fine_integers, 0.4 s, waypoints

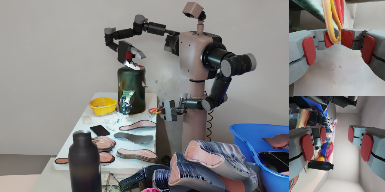R 343 -91 448, -26 96 -13, -4 13 99, 60. L 116 -317 8, -4 -93 -36, -1 -36 93, 11. Camera 945 1617 889, -32 -88 -34, -94 34 0
34325,-9140,44787,2952,-22257,-19436,5987,11636,-31734,770,19356,-350,-299,1067

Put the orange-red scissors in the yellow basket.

34071,-9104,44784,2991,-22236,-19378,5996,12635,-29511,6512,17541,-277,-244,986
